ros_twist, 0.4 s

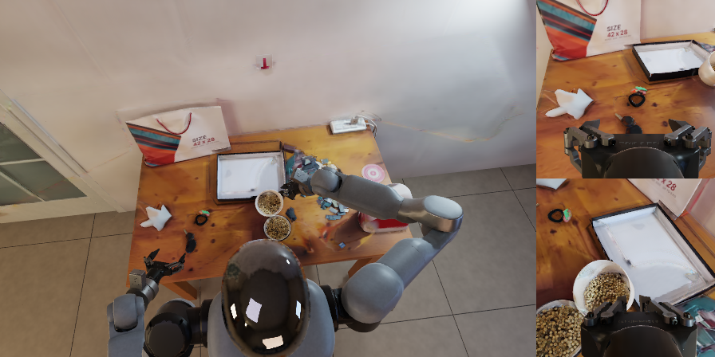R 514 -98 139, 39 45 -80, 86 -49 14, 19. L 299 336 162, 77 -24 -59, -28 -96 3, 102. Camera -86 -8 1303, 49 -3 -87, -11 -99 -3

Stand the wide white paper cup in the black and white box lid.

right_twist: {linear: {x: 0.021, y: 0.034, z: -0.045}, angular: {x: 0.01, y: -0.11, z: -0.01}}
right_gripper: {position: 0.018}
left_twist: {linear: {x: 0.000, y: 0.000, z: 0.000}, angular: {x: 0.00, y: 0.00, z: 0.00}}
left_gripper: {position: 0.102}
